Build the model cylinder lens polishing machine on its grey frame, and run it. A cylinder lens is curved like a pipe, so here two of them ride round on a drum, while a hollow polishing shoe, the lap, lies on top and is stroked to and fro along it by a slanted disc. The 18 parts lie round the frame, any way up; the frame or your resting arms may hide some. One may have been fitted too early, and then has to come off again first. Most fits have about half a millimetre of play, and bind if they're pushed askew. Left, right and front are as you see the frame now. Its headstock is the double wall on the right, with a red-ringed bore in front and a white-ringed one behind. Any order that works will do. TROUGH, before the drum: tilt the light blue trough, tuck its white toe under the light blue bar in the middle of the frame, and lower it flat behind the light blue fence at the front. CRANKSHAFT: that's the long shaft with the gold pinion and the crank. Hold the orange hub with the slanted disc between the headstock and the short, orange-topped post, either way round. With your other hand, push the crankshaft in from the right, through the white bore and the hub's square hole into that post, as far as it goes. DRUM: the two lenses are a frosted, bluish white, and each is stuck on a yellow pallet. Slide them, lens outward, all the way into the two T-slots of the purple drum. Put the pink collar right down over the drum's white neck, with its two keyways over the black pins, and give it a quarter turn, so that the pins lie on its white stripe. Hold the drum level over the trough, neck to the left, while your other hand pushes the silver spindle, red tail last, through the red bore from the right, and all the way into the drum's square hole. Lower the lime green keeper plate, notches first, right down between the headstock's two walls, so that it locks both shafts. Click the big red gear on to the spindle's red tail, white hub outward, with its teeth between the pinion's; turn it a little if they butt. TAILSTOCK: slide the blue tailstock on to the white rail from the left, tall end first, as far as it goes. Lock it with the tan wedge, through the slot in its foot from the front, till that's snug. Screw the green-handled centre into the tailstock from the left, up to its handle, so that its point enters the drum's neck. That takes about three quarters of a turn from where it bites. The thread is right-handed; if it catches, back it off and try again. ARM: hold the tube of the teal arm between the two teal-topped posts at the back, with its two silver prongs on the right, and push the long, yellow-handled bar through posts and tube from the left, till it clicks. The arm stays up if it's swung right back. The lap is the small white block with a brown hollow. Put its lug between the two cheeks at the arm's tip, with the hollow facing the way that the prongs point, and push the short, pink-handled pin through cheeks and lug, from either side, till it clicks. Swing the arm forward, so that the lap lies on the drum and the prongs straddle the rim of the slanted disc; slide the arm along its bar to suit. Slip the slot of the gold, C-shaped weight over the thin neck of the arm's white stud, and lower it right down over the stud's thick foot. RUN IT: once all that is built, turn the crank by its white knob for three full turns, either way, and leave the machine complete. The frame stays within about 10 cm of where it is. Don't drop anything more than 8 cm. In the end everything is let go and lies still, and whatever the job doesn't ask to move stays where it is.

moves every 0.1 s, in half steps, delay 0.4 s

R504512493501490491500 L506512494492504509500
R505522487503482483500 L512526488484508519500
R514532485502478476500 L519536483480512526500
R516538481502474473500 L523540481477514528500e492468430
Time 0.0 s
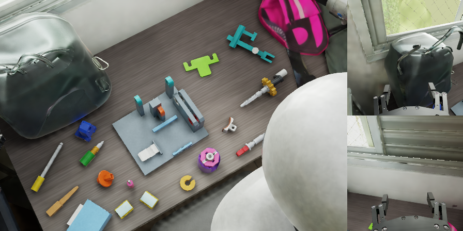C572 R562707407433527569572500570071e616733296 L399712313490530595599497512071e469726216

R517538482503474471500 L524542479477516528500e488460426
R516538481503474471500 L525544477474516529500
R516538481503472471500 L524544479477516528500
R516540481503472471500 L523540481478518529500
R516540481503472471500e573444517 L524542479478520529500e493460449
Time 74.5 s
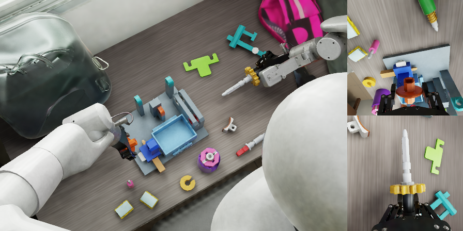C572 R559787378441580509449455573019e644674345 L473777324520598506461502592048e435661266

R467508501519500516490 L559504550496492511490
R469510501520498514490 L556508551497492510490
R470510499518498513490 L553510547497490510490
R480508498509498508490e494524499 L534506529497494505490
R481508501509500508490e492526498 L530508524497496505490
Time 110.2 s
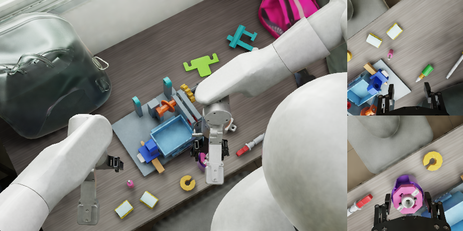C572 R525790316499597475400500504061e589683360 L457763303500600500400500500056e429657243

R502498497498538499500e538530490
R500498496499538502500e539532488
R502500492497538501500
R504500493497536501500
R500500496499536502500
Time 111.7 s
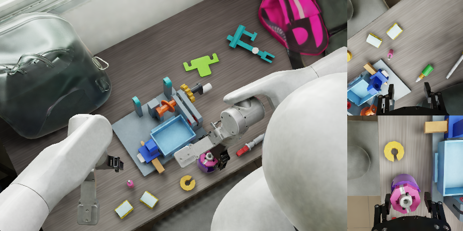C572 R525789317477597490451497587061e613704349 L457763303500600500400500500056e429657243

R500498500500536500500
R499498497500536500500
R500500493499536502500
R498500492499536502500
R501502491497538501500e506532457
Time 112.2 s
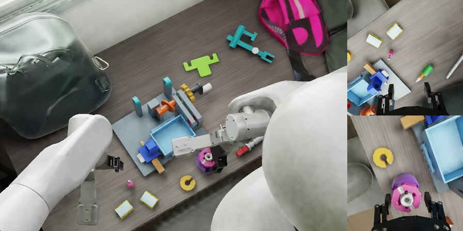C572 R525790317475597498484498599061e617713340 L457763303500600500400500500056e429657243

R499500490497538501500e501520470
R499498497499538502500
R497498494499538502500
R499500495499538502500e493512484
R497500494499536502500e491508492
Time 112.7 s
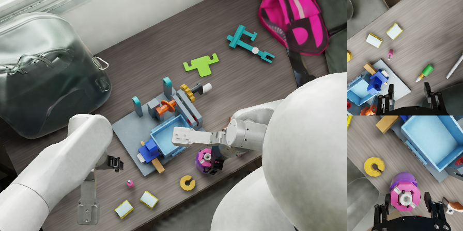C572 R526790317475597507517497598062e619721330 L457763303500600500400500500056e429657243

R499498502500536500500
R499500497499538502500
R500500496499538502500
R500500500500536500500e402392667
R498492538511522497500e423412624
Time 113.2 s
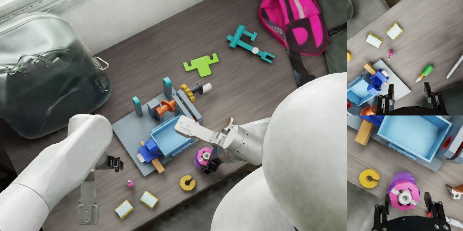C572 R525789317478596515549497587062e616722329 L457763303500600500400500500056e429657243

R496490542512508500500e461454554
R493492519
R498498503
hold
hold
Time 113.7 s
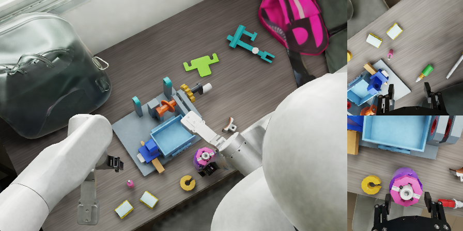C572 R526790316482596519568498573062e606713343 L457763303500600500400500500056e429657243

R499500502500500500460
R499500502500500500460
R501500503500500500460
R500500500500500500460
R500500500500500500460
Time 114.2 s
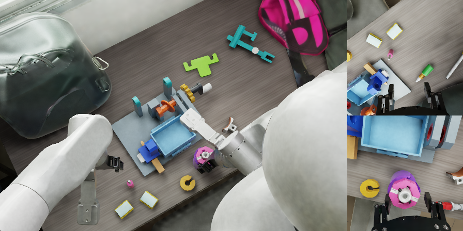C572 R525790316482596519568498574051e605712344 L457763303500600500400500500056e429657243

R500500500500500500460
hold
hold
hold
hold
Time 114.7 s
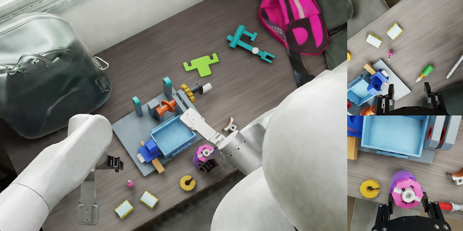C572 R525790316482596520568498573050e605711345 L457763303500600500400500500056e429657243

R502502501500484500490
R503502499501468498490
R502500504501464498490
R500500504500464500490e496462530
R498500503500462500490e496458530
R498498503500462500490
R496498500499462502490
R498498503500462500490
R499498502500464500490
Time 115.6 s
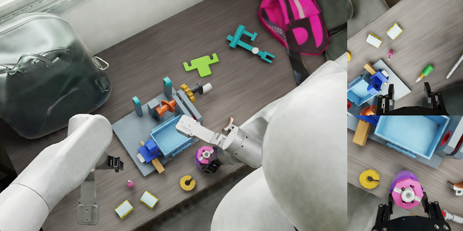C572 R526790316478597513541497591050e605705350 L457763303500600500400500500056e429657243

R499498506502464501490
R499500506500464500490
R499500506500462500490
R499498506502462501490
R500498504500464500490
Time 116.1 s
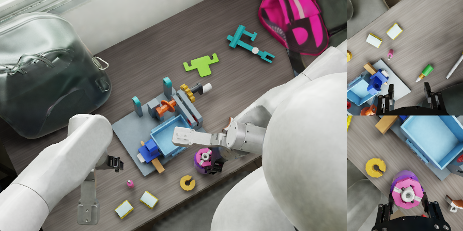C572 R526790316474597504508498600050e605698354 L457763303500600500400500500056e429657243

R500498504501464498490
R498498503503462499490
R497498501500462500490
R498498503500462500490
R499498502500462500490
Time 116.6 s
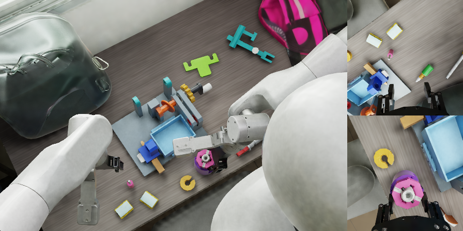C572 R526790316475597495475498597050e602690358 L457763303500600500400500500056e429657243

R497498501500462500490
R496498502500462500490
R496498502500462500490
R496498502502462501490e473476503
R496498502502462501490e478482501
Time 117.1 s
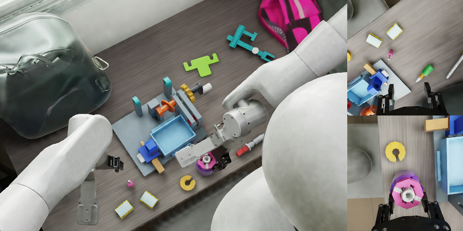C572 R526790316478597486444499583049e595681361 L457763303500600500400500500056e429657243

R500498500500462500490
R499498502500462500490
R496498502501462498490
R496498502501462498490e480496498
R496498502502462501490e489504498
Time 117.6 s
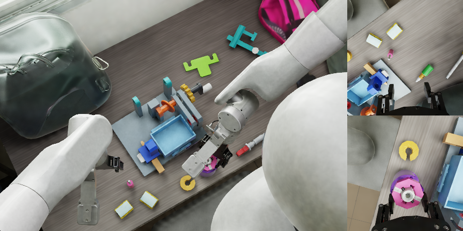C572 R526790316484596479417499556049e587673362 L457763303500600500400500500056e429657243

R498500496499464502490
R499500497498462499490
R499500502501462498490
R498500503500462500490e489508496
R498500499500462500490e497516498
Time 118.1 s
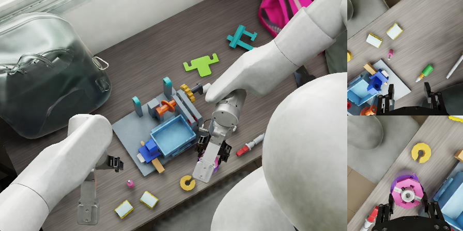C572 R526790316491597476404499528049e582671362 L457763303500600500400500500056e429657243

R498500496498464499490
R499498495498462499490
R498498499500462500490
R500500500500462500490e490514497
R500500500500462500490e493520496
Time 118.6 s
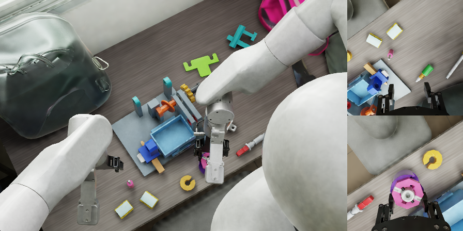C572 R526790316501597474400499494049e578671360 L457763303500600500400500500056e429657243

R499500495498464499490
R498500496500478500490
R497500498500492500490e498506499
hold
hold
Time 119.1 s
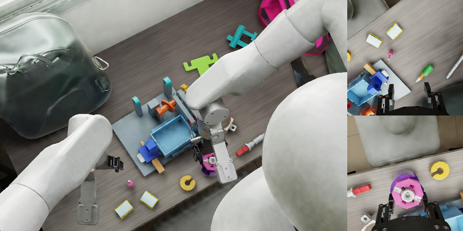C572 R526790316510596475408499461049e574672359 L457763303500600500400500500056e429657243

hold
hold
hold
hold
hold
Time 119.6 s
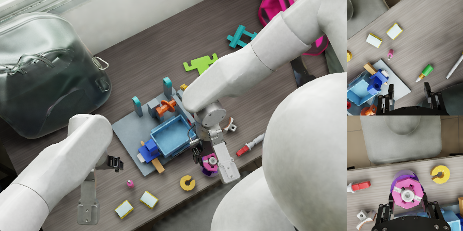C572 R526790315511596476409499458049e572672358 L457763303500600500400500500056e429657243

R502500501500486500490
R502502501501472498490
R502502501501466498490
R500502500500464500490e490516494
R500500500500480500490e503518499
R499500495
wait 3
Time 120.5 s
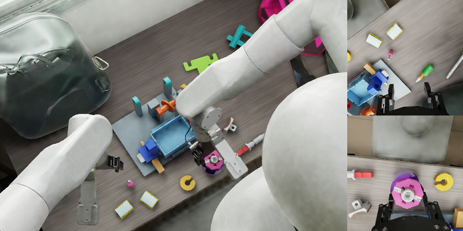C572 R526790316517596479423500436049e569673357 L457763303500600500400500500056e429657243

hold
R501500498500500500516
R501500498500500500516
R501500498500500500514
hold
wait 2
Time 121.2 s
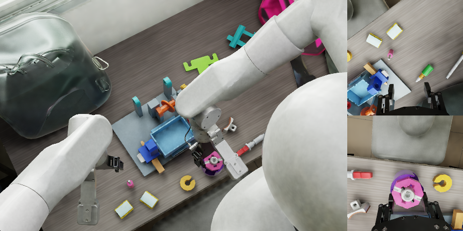C572 R526790316517596479423500437060e570674357 L457763303500600500400500500056e429657243

hold
R501500498506492506500
R504500498510484511500
R507498492512480512500
R509498493514478513500e513502505
R508496491514476515500e518508506
R510496487511476516500
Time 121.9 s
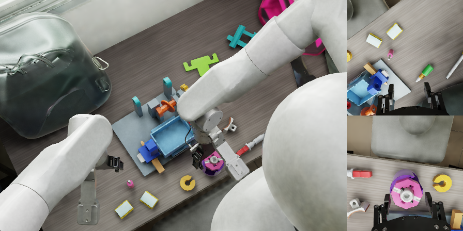C572 R526790315513598485427499431064e570674358 L457763303500600500400500500056e429657243

R509498489511478513500
R509498493510482511500
R505498496506490506500e508508502
Re508510502
hold
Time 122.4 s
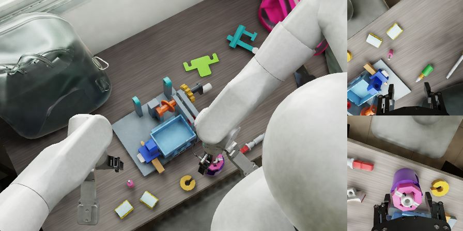C572 R527789314503600498441500419064e572674358 L457763303500600500400500500056e429657243

hold
hold
R498500499500498500460
R498500499500498500460
R498500499500500500460
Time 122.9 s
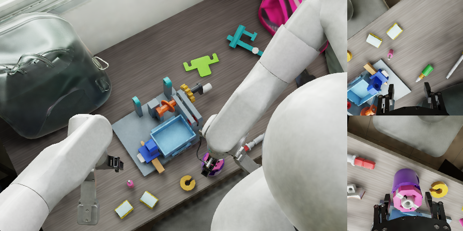C572 R528789313500600500445500417064e573674359 L457763303500600500400500500056e429657243

R500500500500500500460
R499500502500500500460
R499500502500500500460
hold
hold
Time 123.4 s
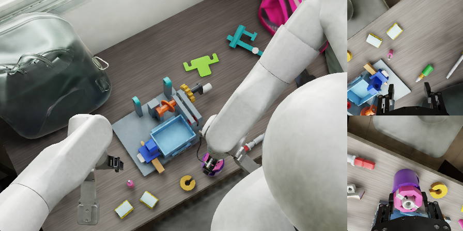C572 R528789313500600500445500416049e573674359 L457763303500600500400500500056e429657243

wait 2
R500500500500532500490 L512506500497490494514
R500500500500564500490 L523510500493480484514
R504502498500576500490 L529514498491474481510
R506502494498576499490 L532514498491470481500
R507502492498544499490 L532516498489470480500
R506502494498512499490 L530516497490470478500
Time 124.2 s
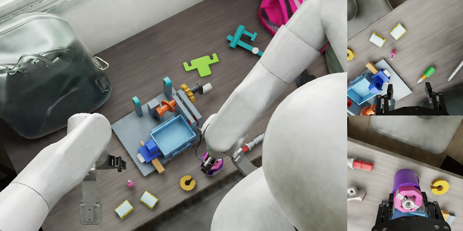C572 R527789314500600501428501431049e575676359 L459763303506600497400506493068e429657244

R505500496 L533516496490470478500
R505500496 L534516494490470478500
R505500496 L533516496490470478500
R504500498 L533516496490470478500
L533516496490470478500e498530492
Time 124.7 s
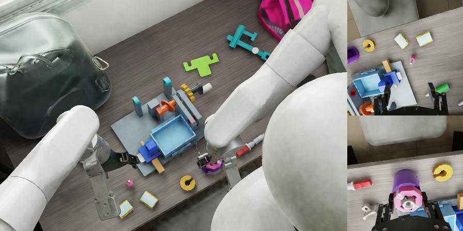C572 R527789314500600501409500458049e579681359 L468766303527596493409523466069e429660246

L533516496488470477500e499532490
L533516496488468477500
Re491490499 L533516499490468478500
Re490488501 L534516497490470478500
L534518494490470478500
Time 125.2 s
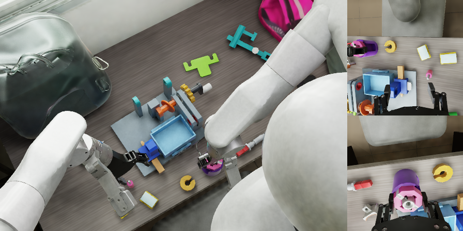C572 R528789313500600500409500458049e579681359 L477770302548587495428536441069e429664246

L531518495488468477500
L531518495488468477500
L533518496489470480500
L534518494487470479500
L534518494488470477500e504534481
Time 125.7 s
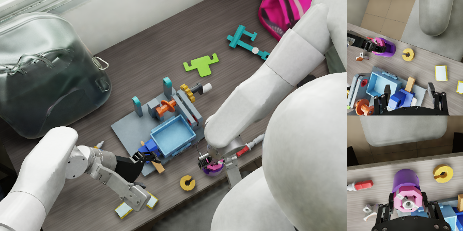C572 R528789313500600500409500458049e578680359 L487773302566575504456542421069e429670244

L531520495488470477500e505536480
L533516499488468477500
L533516499490470478500
L534518497490470478500
L534518497488470477500
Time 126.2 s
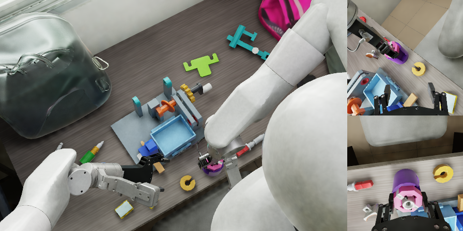C572 R528789313500600500409500458049e578680359 L495776302577561517488540409069e430677241

L534520497488470477500
L534520497488470477500
L536518498488470477500
L535518500490470478500
L537518501491472476500
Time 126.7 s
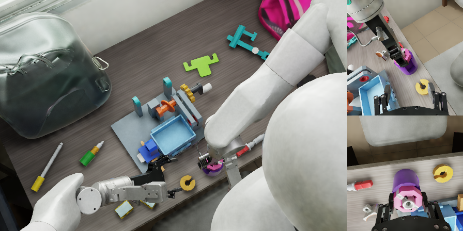C572 R528789313500600500409500458049e578680359 L503779303581547535522530407069e432685238

L537518501489472475500
L533518503490472478500e521544484
L529516503491476481500e520540482
L522512501493480484500
L519510504496488491500
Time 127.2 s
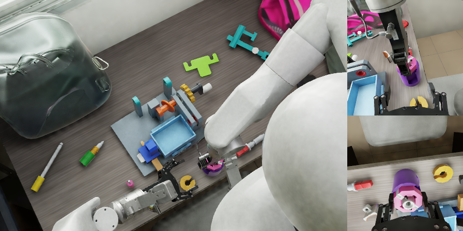C572 R528789313500600500409500458049e578680359 L511783304578534553551515415069e435694237

L513510505497492494500
L511508509499494495500
L510508506498494496500
L510506506498494496500
L510508506499494495500
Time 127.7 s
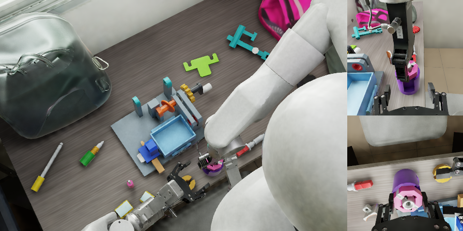C572 R528789313500600500409500458049e578680359 L516786306573529563564504424069e438701235

L509506505
L506504501
L502500501
hold
hold
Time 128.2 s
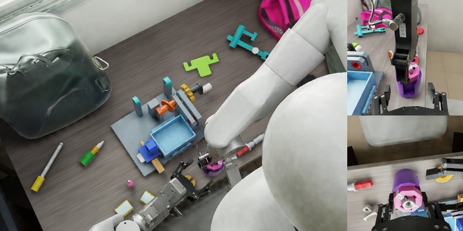C572 R528789313500600500409500458049e578680359 L518788307571527565568500426069e441704237

L512516512
L522530522
L520522517
L517516515
L516518516
L519516516
L511510509
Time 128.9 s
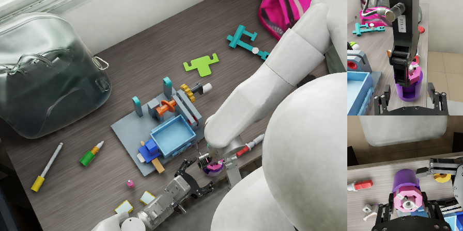C572 R528789313500600500409500458049e578680359 L522792310571527565568500426069e443708239

L508506510
L508506510
L511506509
L511506509
L510504511
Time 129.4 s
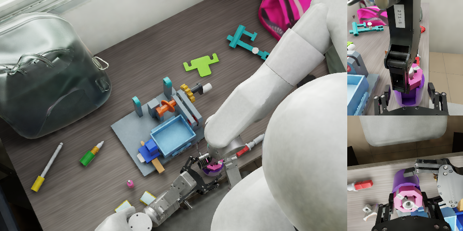C572 R528789313500600500409500458049e578680359 L525795313571527565568500427069e446711242

L508504510
L504504505
hold
hold
hold
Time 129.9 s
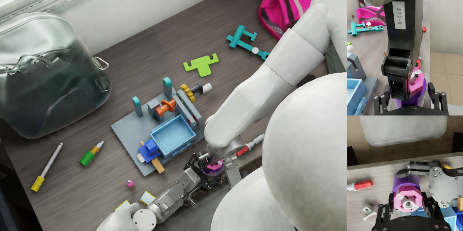C572 R528789313500600500409500458049e578680359 L527796315571527565568500427069e448713244

hold
L499500502498500499460
L499500502498500499460
L500500500500500500460
L500500500500500500460
L500500500500500500460
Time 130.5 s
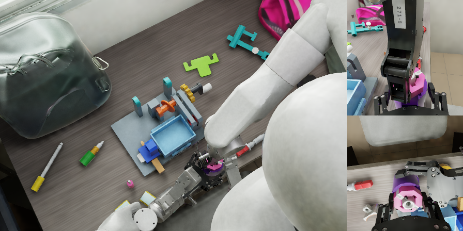C572 R528789313500600500409500458049e578680359 L527796315571527566568499427060e448713244

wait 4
R500500500500484500490
R501500498500470500490
R500500500500464500490
R500500500500462500490
R500500500500462500490
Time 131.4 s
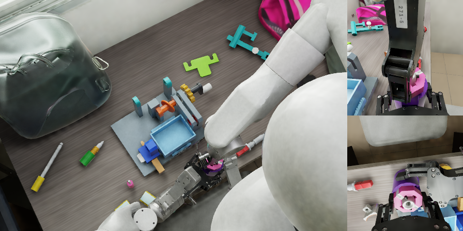C572 R528789313500600500412500452049e577679359 L527796315571527565568500427060e448713244

R500500500500462500490
R500500500500462500490
R500500500500464500490e498500499
R500500500498464499490e503506499
R500500500498464499490
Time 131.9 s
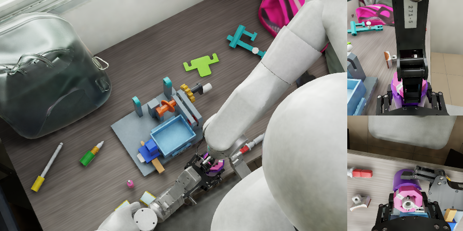C572 R528789313500600500431500428049e574676359 L527796315571527565568500427060e448713244

R500500500500464500490
R500500500500464500490
R500500500500462500490e500504500
R500500500500462500490e504510500
R500502500498466499490
